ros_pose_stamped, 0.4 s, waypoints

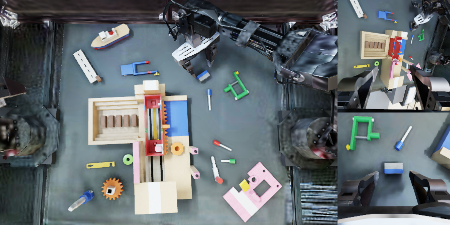R 233 -107 53, -41 -28 -87, -56 83 0, 60. L 59 255 393, 12 -49 -86, 19 -84 50, 61. Camera 0 1 699, 12 0 -99, 1 -100 0
right_pose: {position: {x: 0.2327, y: -0.1071, z: 0.0532}, orientation: {x: 0.282, y: -0.924, z: 0.077, w: 0.245}}
right_gripper: {position: 0.0601}
left_pose: {position: {x: 0.0593, y: 0.2550, z: 0.3935}, orientation: {x: 0.959, y: 0.107, z: 0.033, w: 0.259}}
left_gripper: {position: 0.0612}

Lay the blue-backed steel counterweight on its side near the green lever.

right_pose: {position: {x: 0.2275, y: -0.1086, z: 0.0433}, orientation: {x: 0.282, y: -0.922, z: 0.078, w: 0.252}}
right_gripper: {position: 0.0611}
left_pose: {position: {x: 0.0595, y: 0.2552, z: 0.3922}, orientation: {x: 0.960, y: 0.106, z: 0.032, w: 0.257}}
